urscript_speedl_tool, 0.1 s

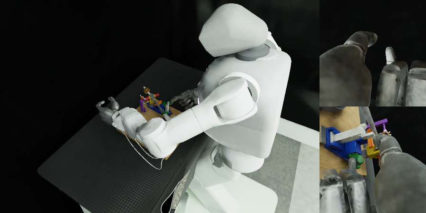R 88 998 1014, -85 13 -50, 11 -90 -43, 48, tips -48 -68 200, -44 -124 198, -21 -77 97, -3 -80 91, 17 -87 79. L -271 889 915, -13 15 98, -84 50 -18, 27, tips -44 83 195, -42 115 194, -20 80 101, 0 82 92, 19 85 84. Camera 1086, 1 71 70, 100 -1 0

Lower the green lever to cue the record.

speedl(in_tool([-0.035, 0.025, 0.003, 0.00, 0.00, 0.00]), a=5) # right
rq_move(121) # right
set_thumb([0.000, 0.000, 0.000]) # right
set_index([0.000, 0.000, 0.000]) # right
set_middle([0.000, 0.000, 0.000]) # right
set_ring([0.000, 0.000, 0.000]) # right
set_little([0.000, 0.000, 0.000]) # right
speedl(in_tool([0.000, 0.000, 0.000, 0.00, 0.00, 0.00]), a=5) # left
rq_move(179) # left
set_thumb([0.000, 0.000, 0.000]) # left
set_index([0.000, 0.000, 0.000]) # left
set_middle([0.000, 0.000, 0.000]) # left
set_ring([0.000, 0.000, 0.000]) # left
set_little([0.000, 0.000, 0.000]) # left
